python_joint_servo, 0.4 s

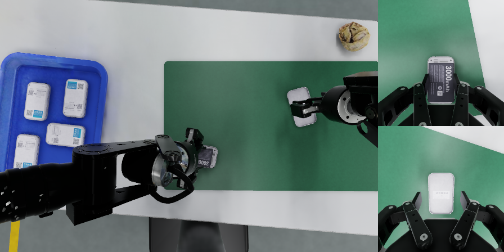R joints 62 -20 -24 47 -69 29 -1, 392 -265 61, 17 6 -98, 32 -95 0, 74. L joints -61 0 23 -72 -51 27 12, 235 6 50, -5 -36 -93, -99 14 0, 47. Camera 307 31 695, 1 1 -100, 4 -100 -1
right.servo_j([1.086, -0.356, -0.426, 0.819, -1.198, 0.514, -0.009])
right.gripper.move(0.074)
left.servo_j([-1.067, -0.007, 0.400, -1.258, -0.895, 0.472, 0.209])
left.gripper.move(0.047)

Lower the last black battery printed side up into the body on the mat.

left.servo_j([-1.039, -0.022, 0.413, -1.204, -0.878, 0.433, 0.216])
left.gripper.move(0.037)
